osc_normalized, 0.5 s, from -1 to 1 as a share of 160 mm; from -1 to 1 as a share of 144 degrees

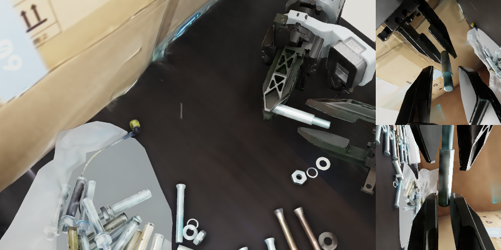R 271 -131 101, 90 44 -1, 8 -13 99, 10. L 251 -90 107, 40 -90 -17, 53 38 -76, 25. Camera 503 12 562, -29 -35 -89, -77 64 0

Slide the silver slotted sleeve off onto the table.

[0.000, 0.000, 0.000, 0.000, 0.000, 0.000, 1.00, 0.001, -0.003, 0.001, 0.001, 0.000, -0.001, 1.00]
